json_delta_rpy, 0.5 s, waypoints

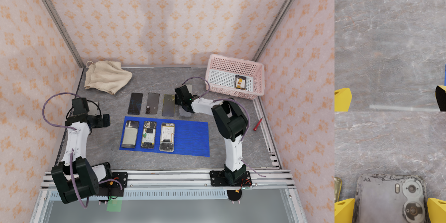R 464 -110 31, 71 -9 -70, -7 -100 6, 73. L 270 365 110, 49 4 -87, 9 -100 0, 86. Camera -166 27 945, 50 -2 -86, -1 -100 2

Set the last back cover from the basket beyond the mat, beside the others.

{"right": {"position": {"x": -1.6, "y": -2.1, "z": -13.9}, "rotation": {"roll": -0.7, "pitch": 1.3, "yaw": -0.5}, "grip": 0.60}, "left": {"position": {"x": 0.1, "y": 0.1, "z": 0.2}, "rotation": {"roll": 0.2, "pitch": -0.1, "yaw": 0.1}, "grip": 0.91}}
